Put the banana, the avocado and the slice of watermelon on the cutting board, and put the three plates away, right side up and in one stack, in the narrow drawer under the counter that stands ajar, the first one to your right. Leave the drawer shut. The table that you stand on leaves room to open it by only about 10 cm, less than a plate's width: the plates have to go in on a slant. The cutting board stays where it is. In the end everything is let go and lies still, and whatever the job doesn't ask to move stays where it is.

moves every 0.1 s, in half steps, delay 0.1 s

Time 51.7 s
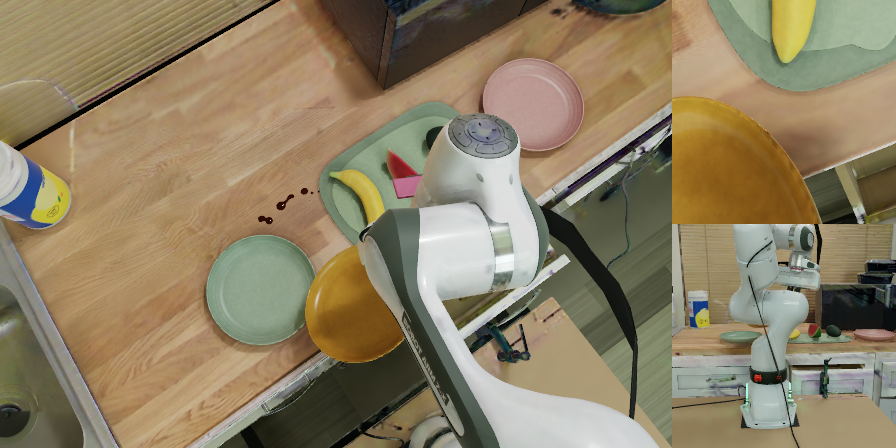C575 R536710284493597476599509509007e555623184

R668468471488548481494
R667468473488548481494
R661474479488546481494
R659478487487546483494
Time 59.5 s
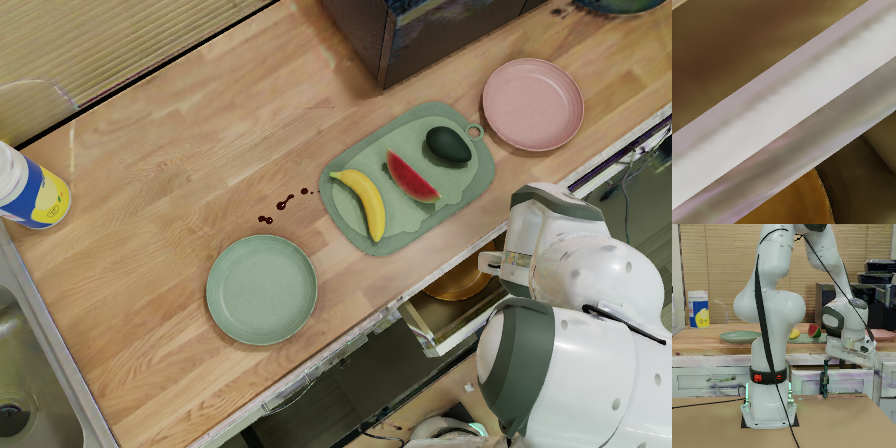C575 R585780305482593532598519502026e556626244

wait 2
R501490498
R503478495
R504454489
R509432484
R510404478
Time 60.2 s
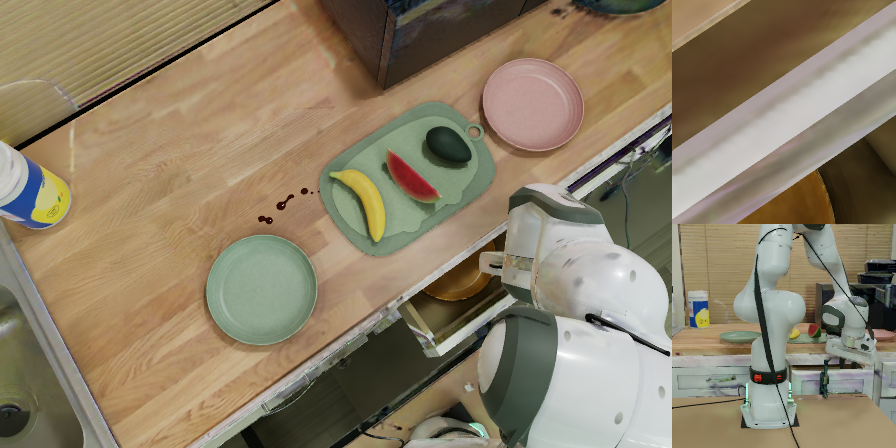C575 R586777305482593531598518503026e556624238

R510382474
R492360474499500506500
R471348474497496514500
R447336477493492521500
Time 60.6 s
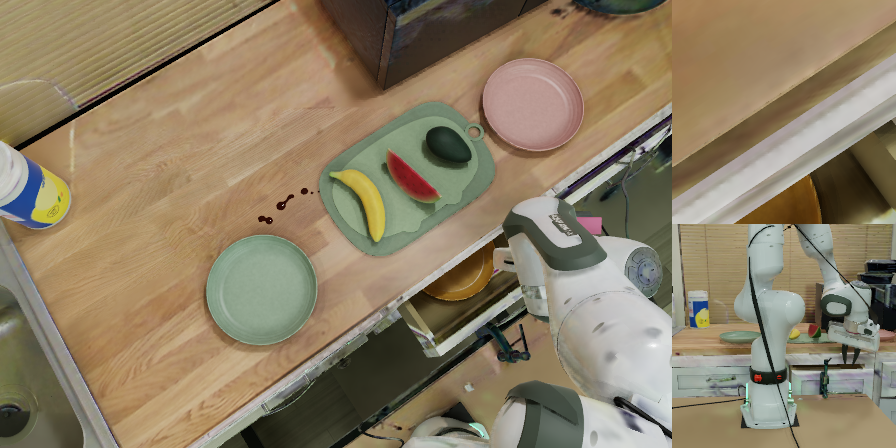C575 R588762304482594530598518504026e554620222

R436332480490488522500
R428334482485484522500
R428336489484482521500
R423356493483480518500
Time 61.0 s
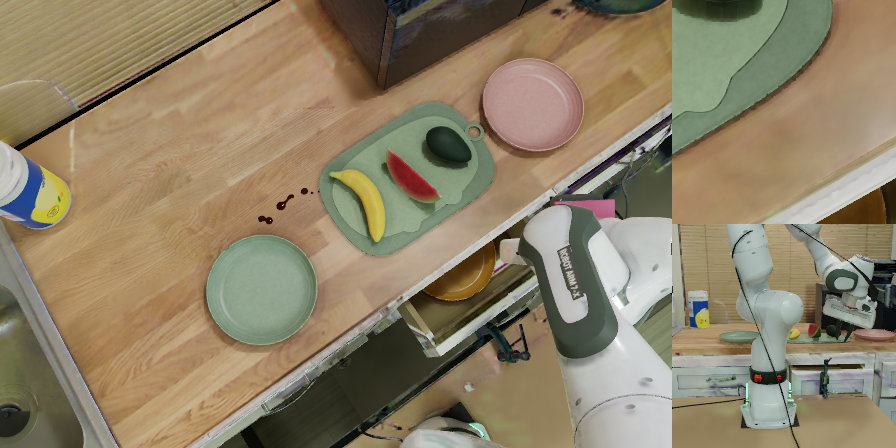C575 R576735302467591524594531513026e547620197

R421374497482476515500
R409408499482472511500
R396430501482468508500
R379464503485462503500
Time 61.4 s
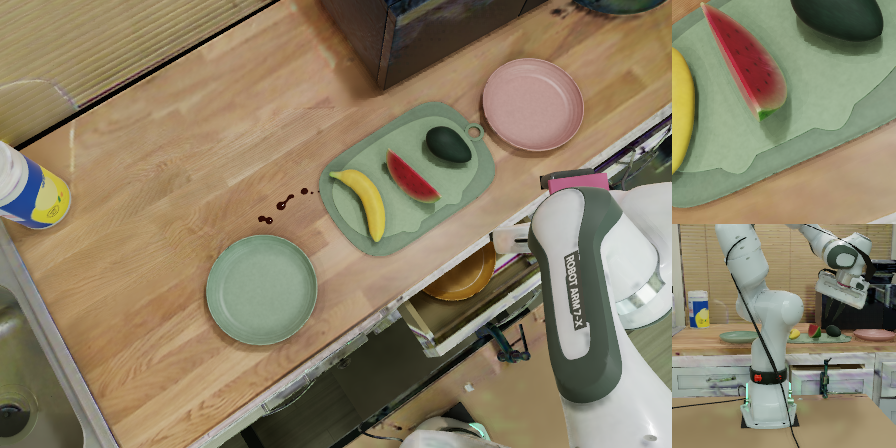C575 R562718302458590515589538525026e545622188

R368486506487458499500
R355510505490456497500
R345526506493452496500
R338540509494450494505
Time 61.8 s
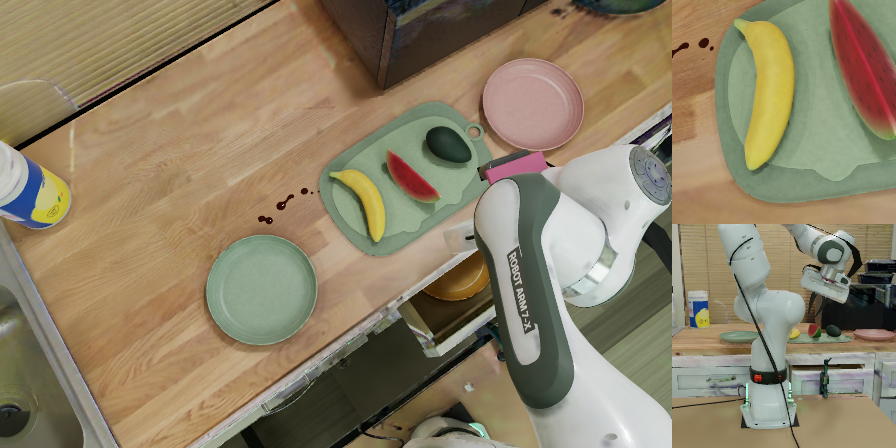C575 R540717301458591503582536544026e546622189

R338550514497448494505
R340558519499448493500
R339560521501446494500
R338558525500446496500
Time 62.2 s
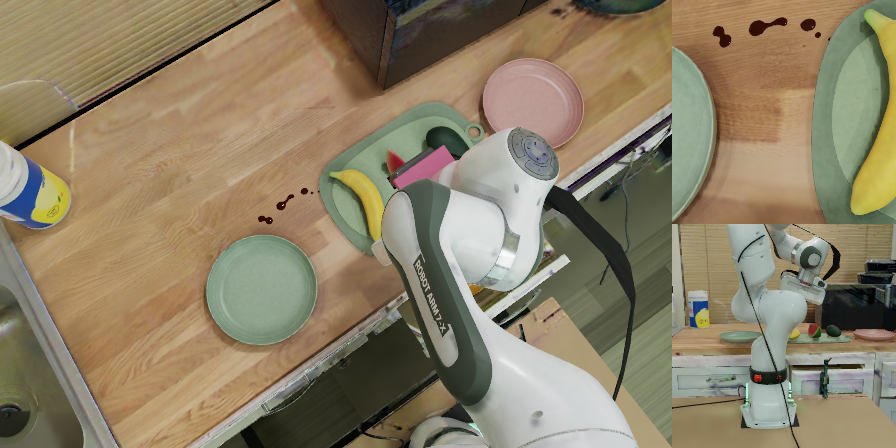C575 R516724301464593493569532565031e547620195

R336556529500446496500
R351550531498452496505
R365546531498458496505
R400538531497468498500
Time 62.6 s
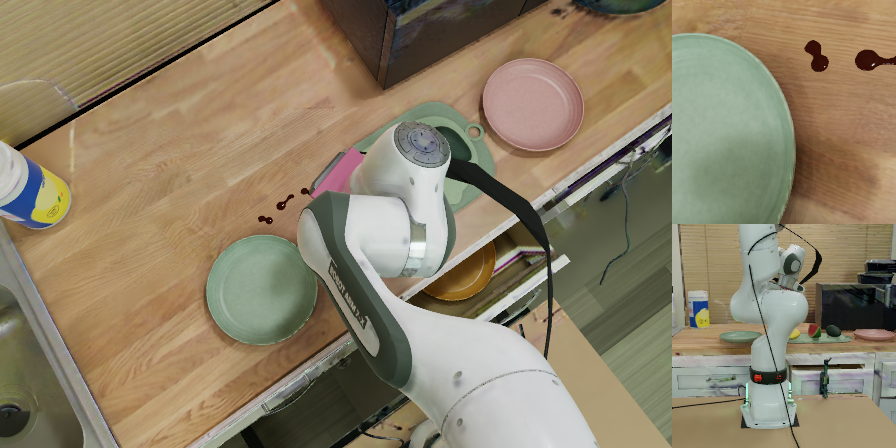C575 R493730301469594486552528581035e545619206

R430532529497476498500
R462522527497484498500
R482514524498490499500
R491510520498494499500
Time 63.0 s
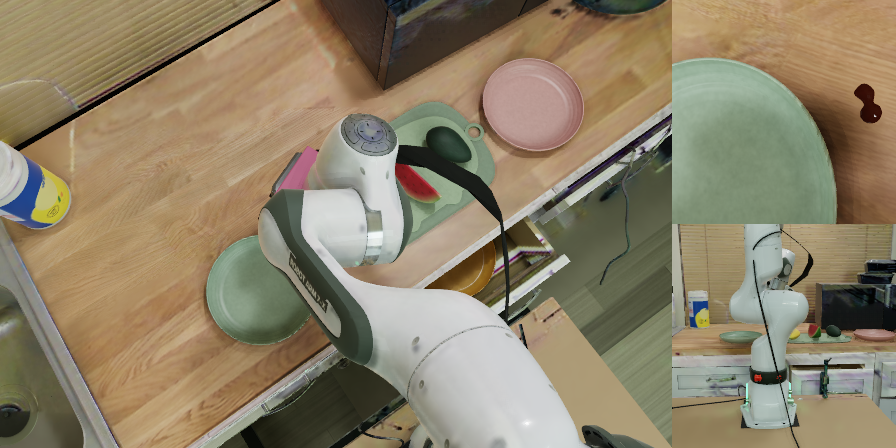C575 R485733303471594483545529585035e543619214

R493508517
R494508515
R494508515
R493508512
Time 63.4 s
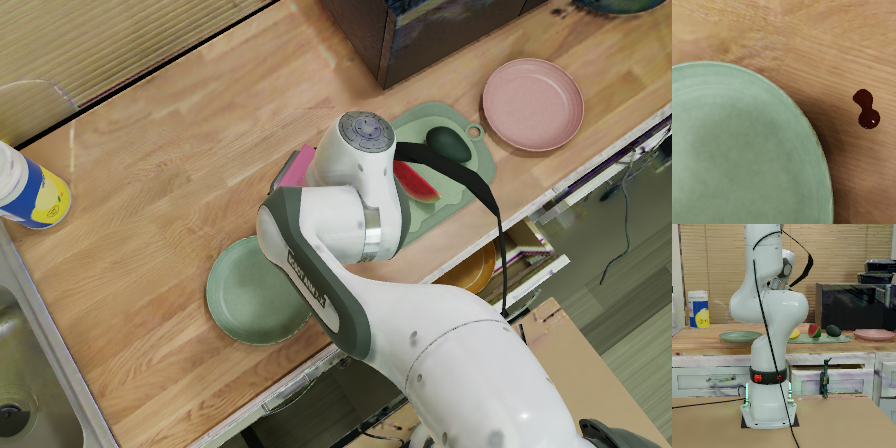C575 R485733304471594483544529585035e542619216

R495508509
R497504505
hold
hold
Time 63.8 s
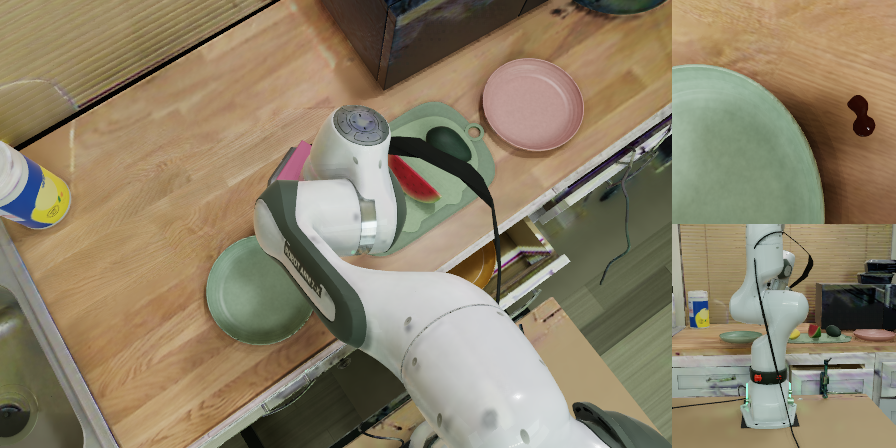C575 R484734305472594482543529585035e542619218

R502496497
R502496497
R502496497
R502496497
R502496497
R502496497
R502498497
R503498495
R494500499
R486502504
R472512509
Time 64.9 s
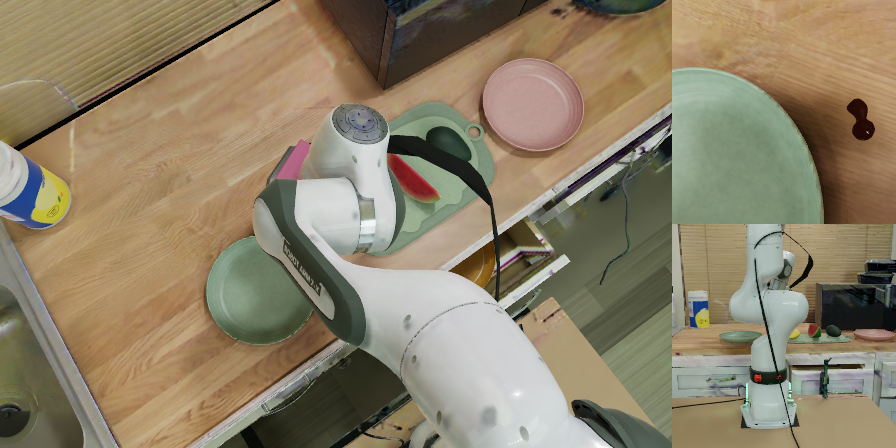C575 R484734305472594482543529586035e542619219

R462522515
R462542511
R467560506
R473564503
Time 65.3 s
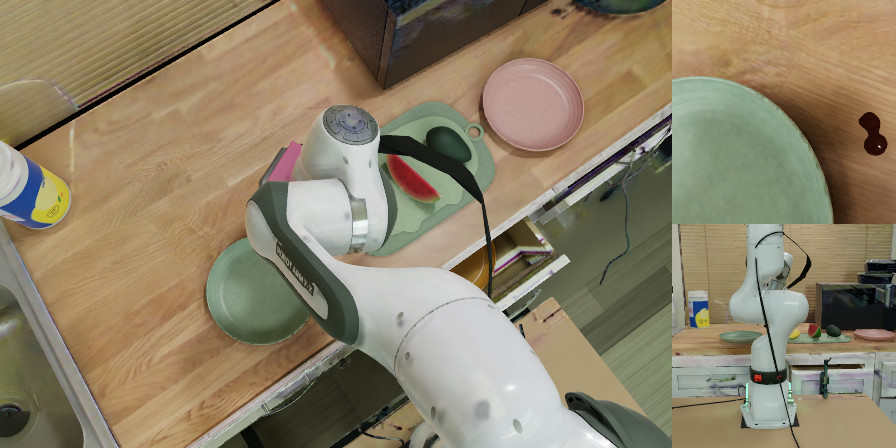C575 R480737305472594482541529586035e541620221

R478562499
R483554497500506500500
R484546496500506500500
R486532497502506501495
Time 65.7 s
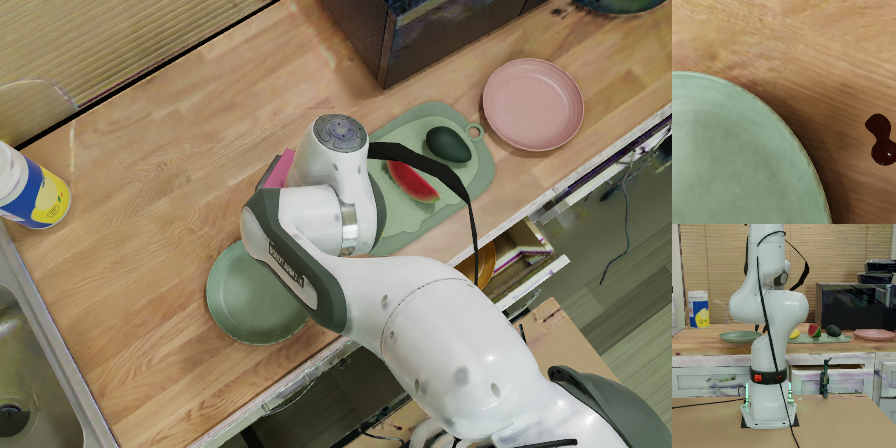C575 R479743305473594481541529586035e539620225

R488524498502506501495
R488516500502506501493
R488514500501506503493
R490514501501506503493
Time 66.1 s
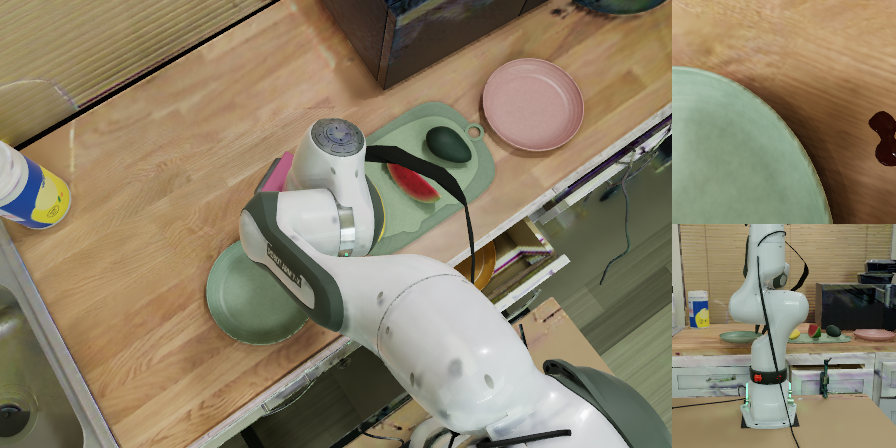C575 R479745304473594481541529586026e539621226

R490514501501506503493
R491512500502506501493
R496510500500504500493
R498504499500504500493
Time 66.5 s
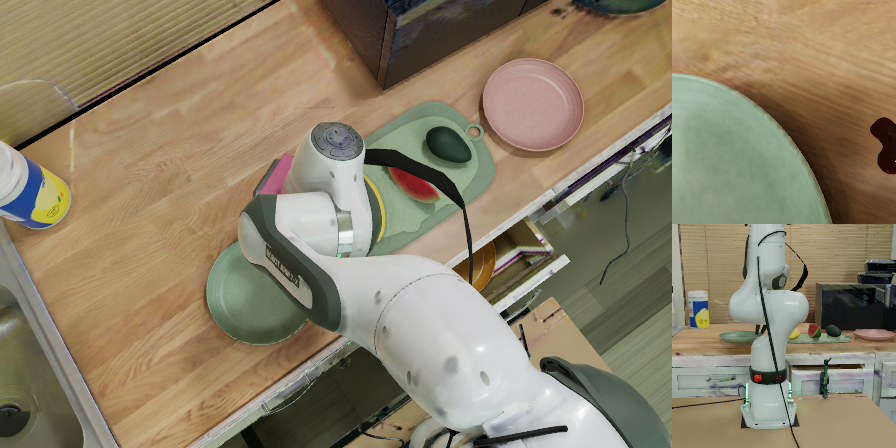C575 R477746304472594482542529586016e539621227

R502500501500502500494
R503498502500502500495
R503498502500500500495
R502498501500500500495
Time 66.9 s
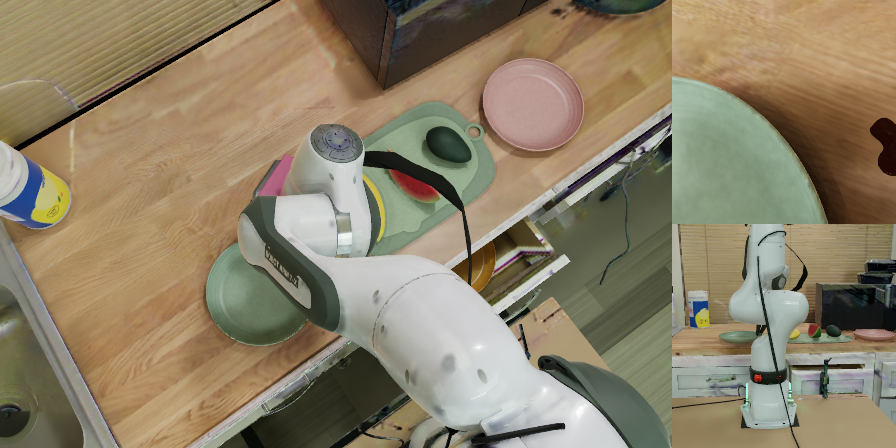C575 R477746305472594482543529585007e538621227

R500498500500500500495
R500498500500500500495
R500498500500500500495
R500498500500500500506
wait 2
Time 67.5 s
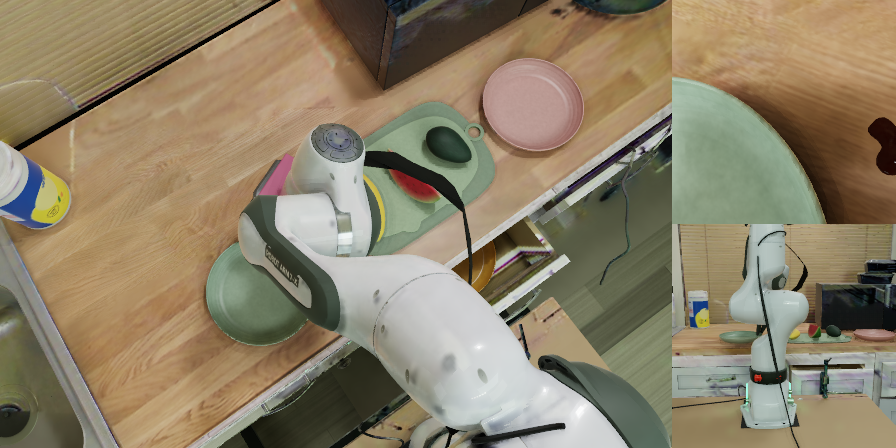C575 R477746305471594482543529585007e538621227

hold
R501486498500500500490
R501474498
R501440498
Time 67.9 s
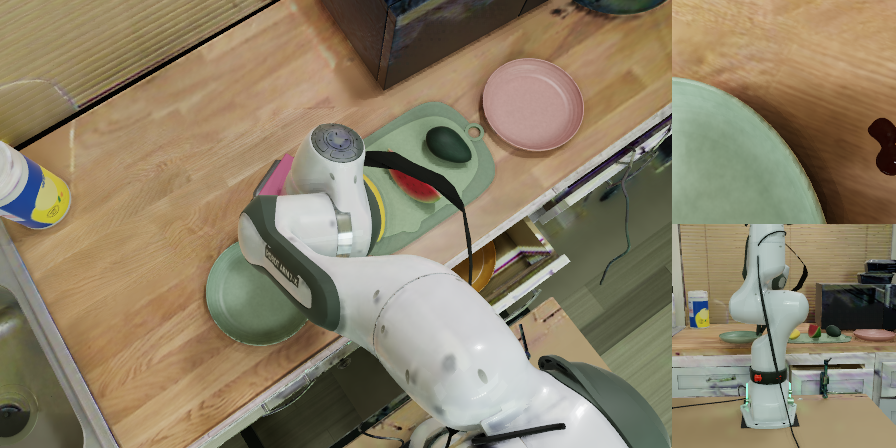C575 R477746305471594483543529585006e539621226

R501408498
R510384494497502498495
R523372492496504495495
R555384485494512490495
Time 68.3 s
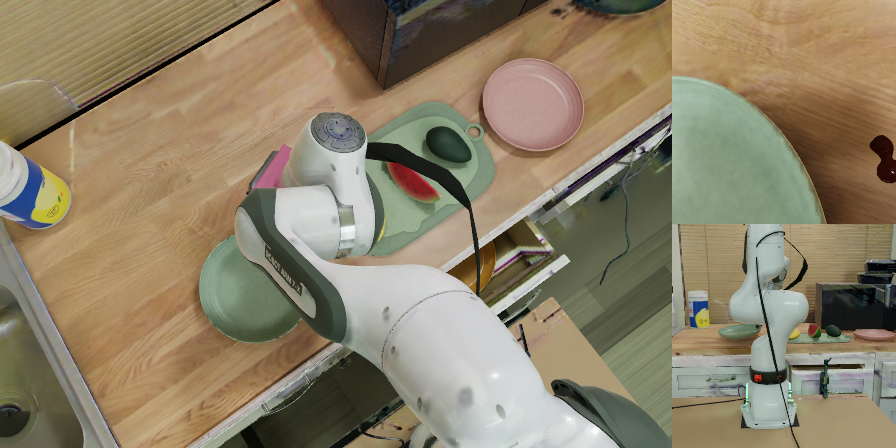C575 R477733305470594483545529585005e541619219

R584398478493520484496
R621424470491532479496
R645442463490542473496
R666458454487550470496
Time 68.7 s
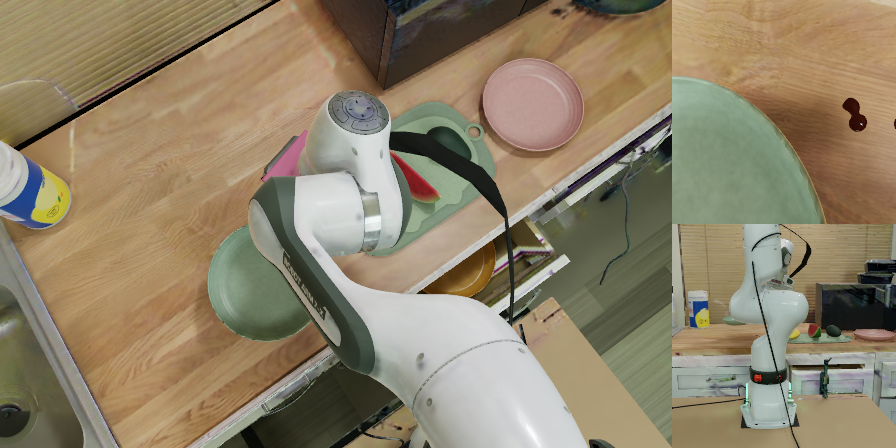C575 R490720303476596484559528576005e543619208

R676466446487556467496
R678470442487558467496
R676470441487560467496
R674468440487560467496
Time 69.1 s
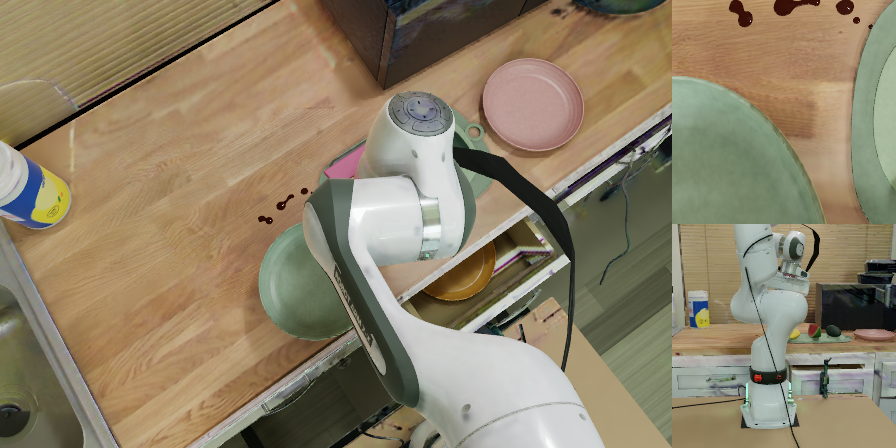C575 R516716298487598483582520553005e544620197

R673468442487560467496
R671468443487560467496
R671470443487560467496
R668470444486560469496
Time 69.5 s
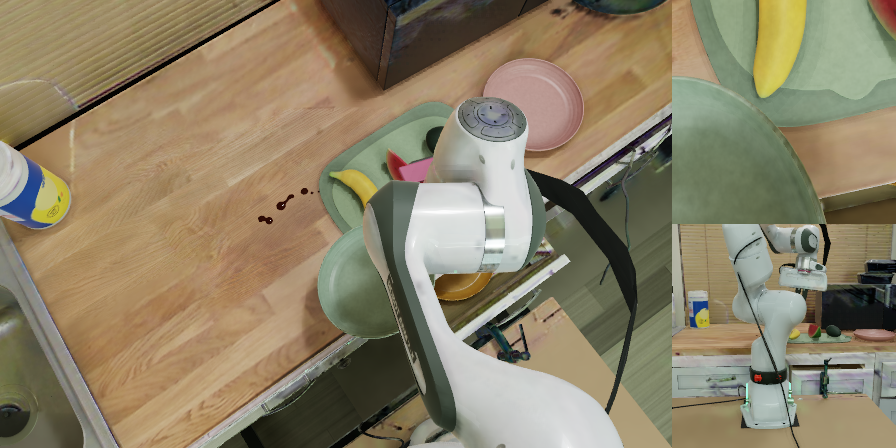C575 R542712291498598479597507524005e542622189

R668470444486560469496
R667470445486560469496
R666468447485558471496
R657482458485556471496
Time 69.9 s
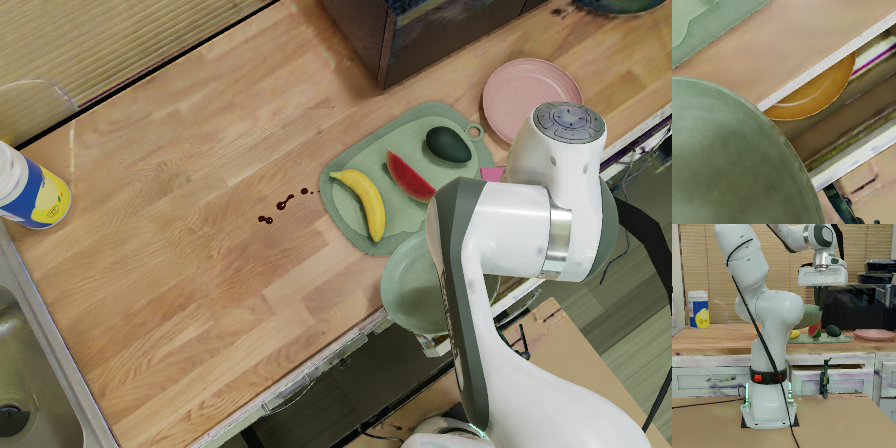C575 R568710284506596474599492492005e539622188

R650496470484556472496
R632528490483552474496
R620552508482550476496
R592556520486540480496
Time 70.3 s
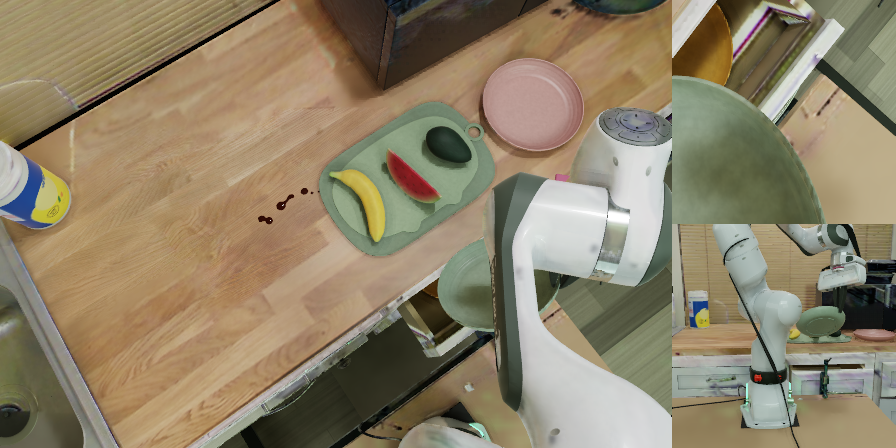C575 R588712279511593466591477466005e539621194

R571550524487530486496
R548528520491516492496
R532508516494508494496
R521496512
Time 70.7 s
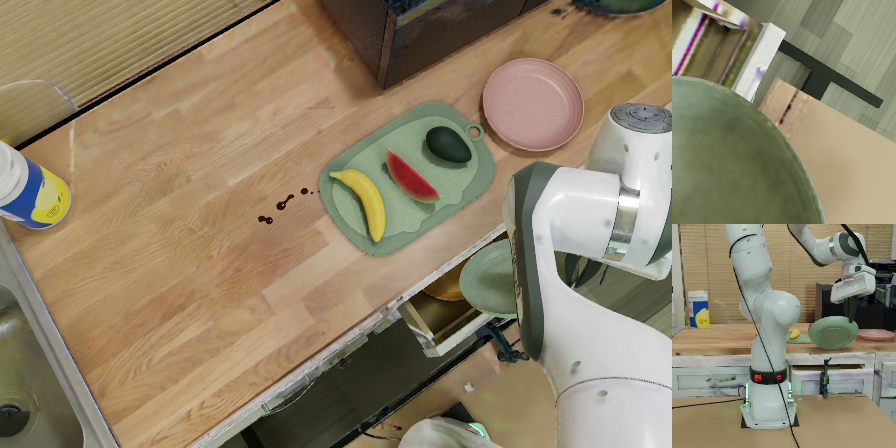C575 R594719281511591460585471457005e542619204

R518490508
R516490504
R516492504
R512494502
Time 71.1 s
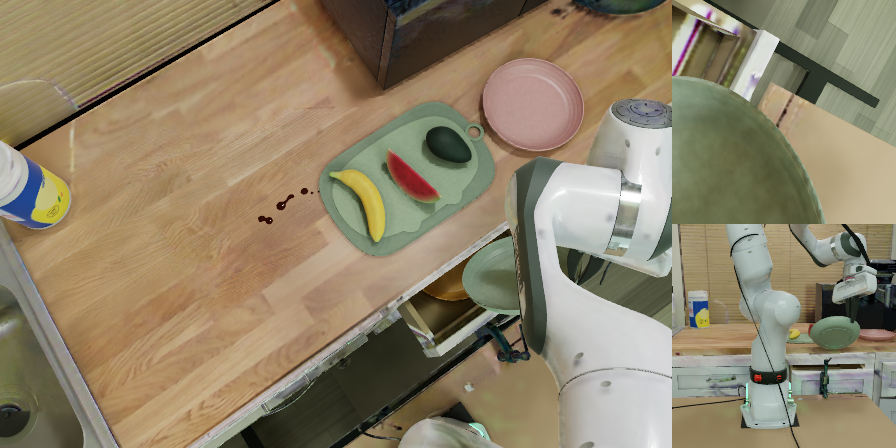C575 R595718282512591461585470456005e543619205

R508498502
hold
hold
R496500500
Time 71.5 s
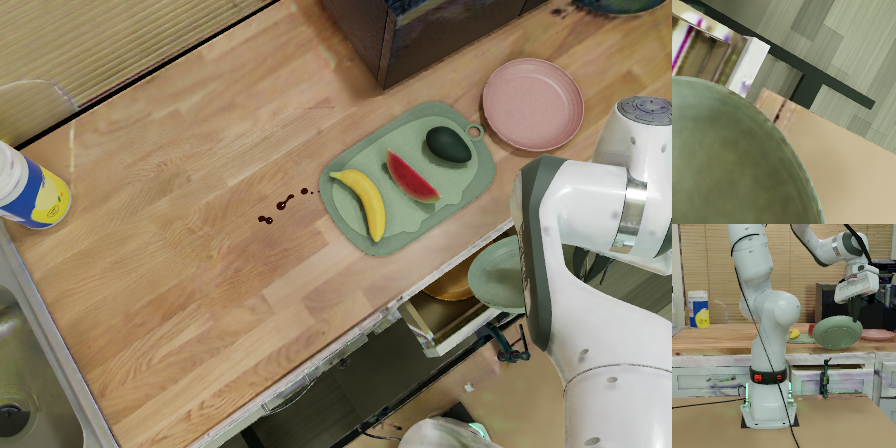C575 R597718282513591460584469456005e543619206

R495498497
R496496495
R498496496
R499498497
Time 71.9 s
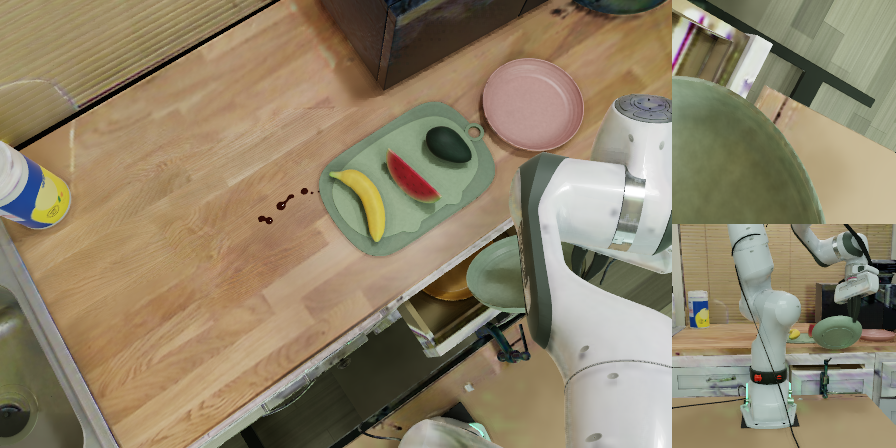C575 R597718282512591459585469457005e544619207

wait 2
R498512499498498499496
R498526499494498499496
R496558502488494498496
R495586504483492497496
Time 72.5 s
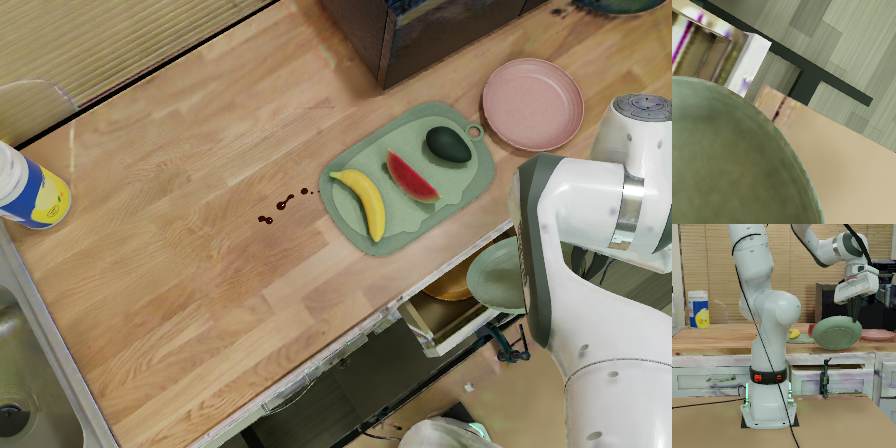C575 R597719282513590458585468458005e545619209

R493606512483490497496
R493618521485490498496
R489620528489490503496
R487618532494490506496
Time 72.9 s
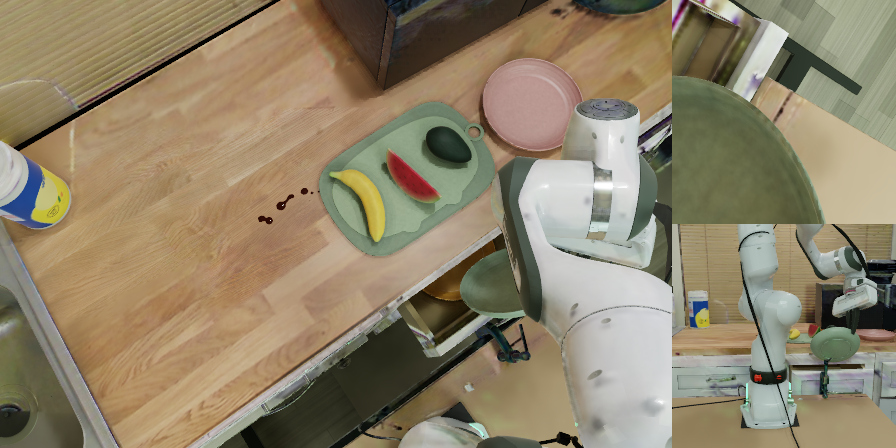C575 R596733283516585450586463465005e549619219

R484614537500490512496
R483608541504490514496
R481604546511492520496
R476602551517492526496
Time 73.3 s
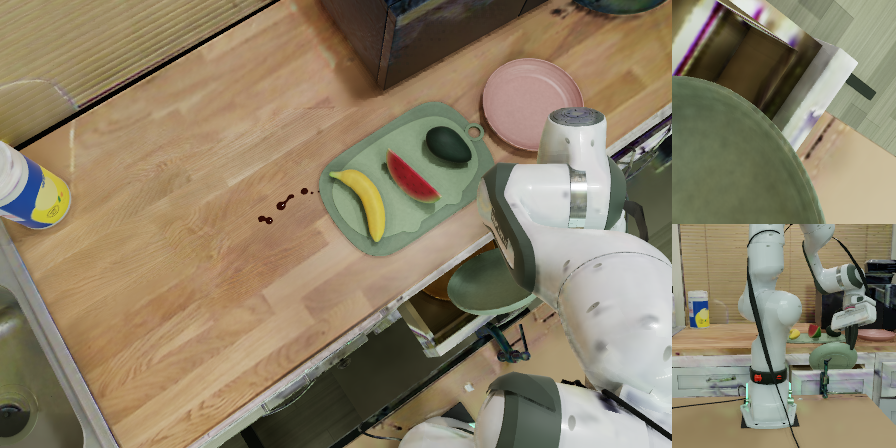C575 R594749288514585450589467469005e554621230

R472596553527490534496
R474590550533490539496
R479578541540490539496
R484566532543492538496
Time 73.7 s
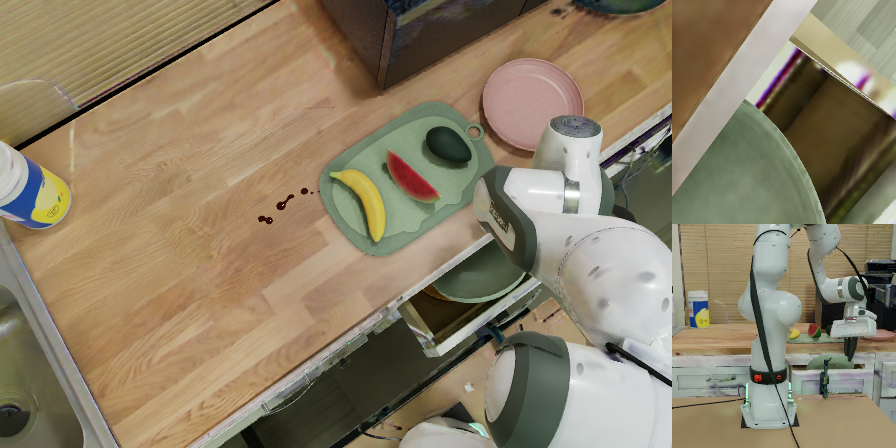C575 R589762296502592462594486469005e557623237

R488554521546492533496
R489546515545492530496
R492538509543492525496
R495532504541494521496
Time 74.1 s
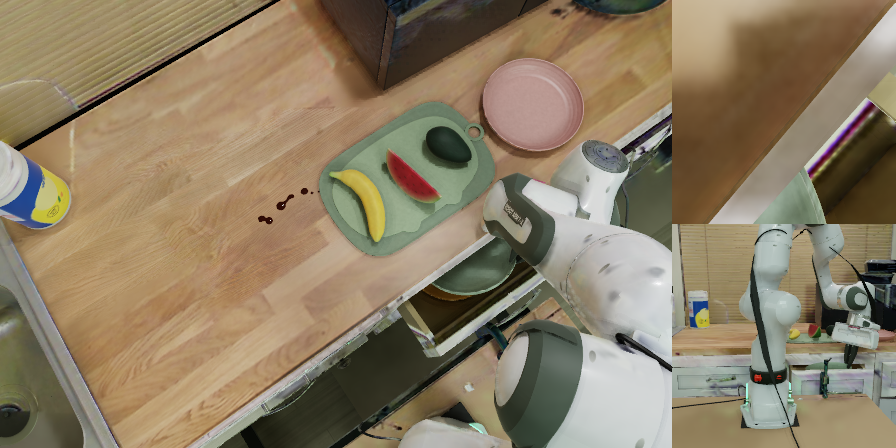C575 R587769301486597481596508472005e559624238

R499528502541492517496
R500526500541492512496
R501524498542490508496
R502522497542488503496
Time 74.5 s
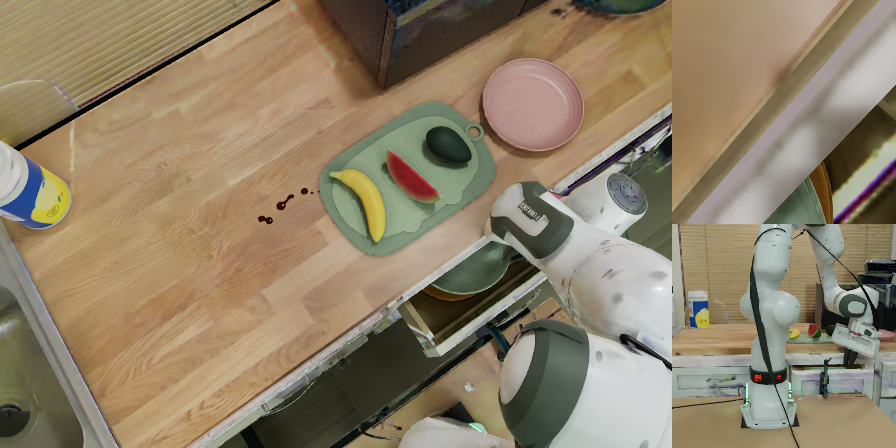C575 R585773303477597499595522477005e560624238

R504522493540488498496
R508522491540486495496
R509524489538486489496
R510524487537488484496
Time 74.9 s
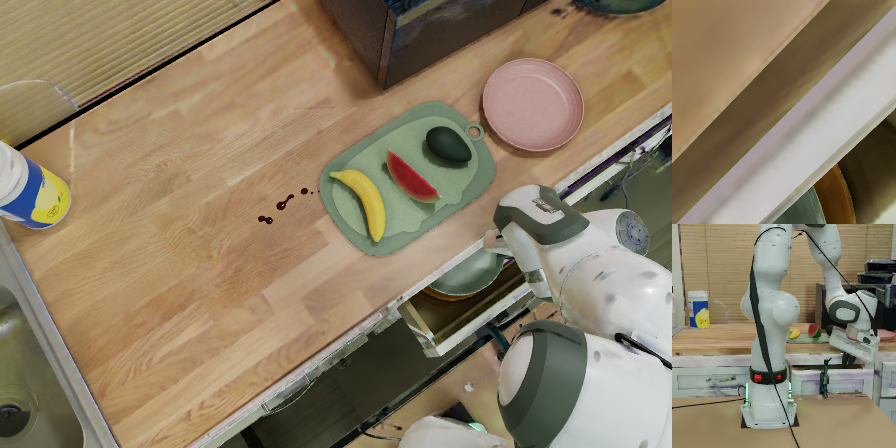C575 R583776305474595518595529488005e559624239

R510526487533488478496
R511528485531490474496
R513526482525492473496
R517524482518494473496
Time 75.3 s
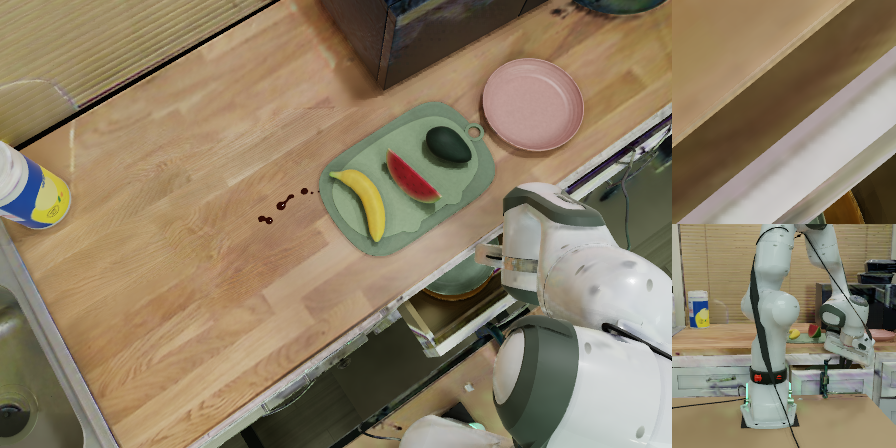C575 R581778307479591535597523498005e559625241

R524518482509496480496
R527512481503498483496
R528510479498500487523
R527508476495502488523
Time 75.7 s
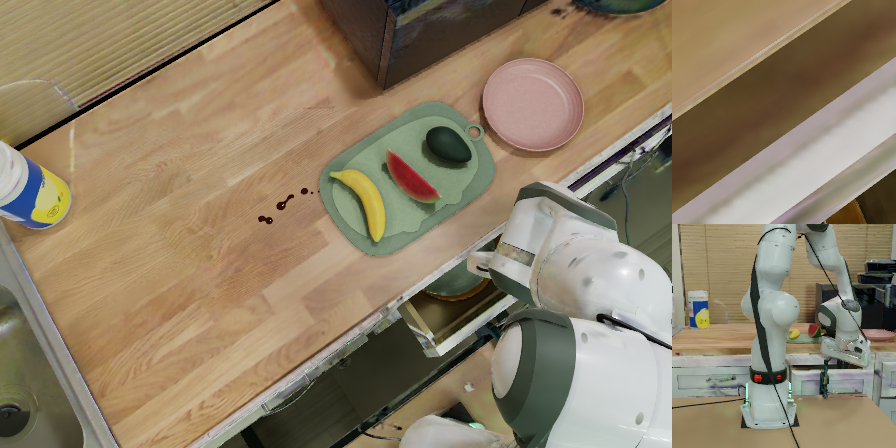C575 R580779308482590540598519502012e560626243

R525508475495502488515
R525510473495502488500
R520510477496502491500
R513508482496500495500
